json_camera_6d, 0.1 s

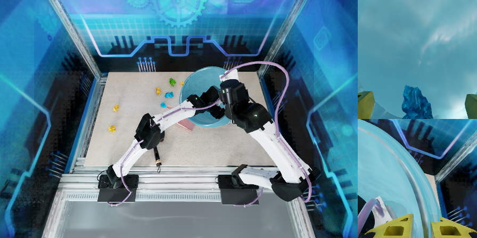R 225 -133 723, 24 -60 76, 89 -17 -41, 8. L 216 -63 975, 57 1 82, 58 71 -41, 74. Camera 967, -1 -50 -87
{"right": {"position": [0.225, -0.133, 0.723], "rotation": [-0.377, -0.780, -0.500, 0.895, -0.168, -0.413], "gripper": 0.008}, "left": {"position": [0.216, -0.063, 0.975], "rotation": [0.582, -0.709, -0.399, 0.577, 0.706, -0.412], "gripper": 0.074}}

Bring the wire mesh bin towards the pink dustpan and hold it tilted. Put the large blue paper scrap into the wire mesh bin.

{"right": {"position": [0.225, -0.133, 0.723], "rotation": [-0.378, -0.780, -0.499, 0.894, -0.169, -0.414], "gripper": 0.000}, "left": {"position": [0.190, -0.065, 0.932], "rotation": [0.581, -0.708, -0.403, 0.575, 0.707, -0.412], "gripper": 0.075}}
